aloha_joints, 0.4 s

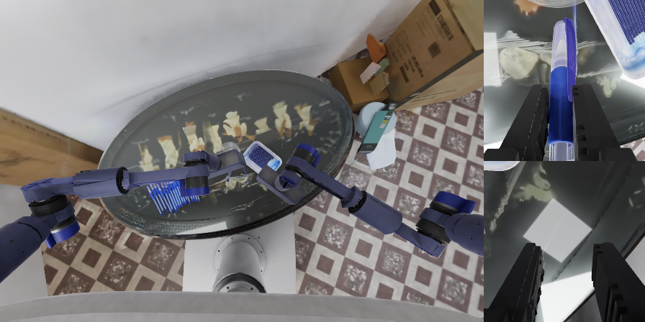R joints -55 80 30 -95 15 92 96, 294 -122 139, 0 0 -100, -59 -81 0, 20. L joints 35 83 -6 -92 -29 75 -100, 360 45 181, 10 -24 -97, 29 -92 25, 9. Base. Head 0 76. Camera 216 0 932, 22 0 -97, 2 -100 0
[0.604, 1.457, -0.112, -1.600, -0.507, 1.310, -1.752, 0.11, -0.968, 1.389, 0.532, -1.661, 0.262, 1.608, 1.667, 0.24, 0.000, 0.000, 0.000, 0.001, 1.325]

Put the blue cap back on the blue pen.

[0.542, 1.513, -0.167, -1.494, -0.653, 1.369, -1.727, 0.00, -0.968, 1.389, 0.532, -1.661, 0.262, 1.608, 1.667, 0.25, 0.000, 0.000, -0.001, -0.001, 1.324]
